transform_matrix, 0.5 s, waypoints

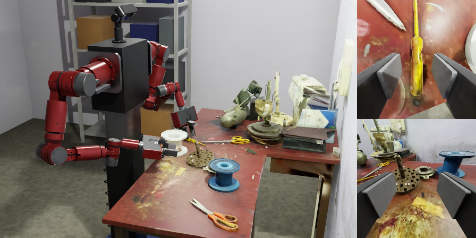R 356 -184 101, 88 43 -19, 43 -90 -6, 56. L 320 158 38, 34 -13 -93, -37 -93 -1, 42. Camera 948 -1737 860, -32 88 -34, 94 34 0
right matrix: 0.196 0.432 0.880 0.356 0.031 -0.900 0.435 -0.184 0.980 -0.058 -0.190 0.101; gripper: 0.056
left matrix: 0.862 -0.375 0.341 0.320 -0.351 -0.927 -0.132 0.158 0.365 -0.005 -0.931 0.038; gripper: 0.042

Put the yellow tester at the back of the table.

right matrix: 0.197 0.432 0.880 0.356 0.031 -0.900 0.435 -0.184 0.980 -0.058 -0.191 0.101; gripper: 0.055
left matrix: 0.868 -0.365 0.336 0.321 -0.340 -0.931 -0.130 0.156 0.360 -0.001 -0.933 0.018; gripper: 0.000
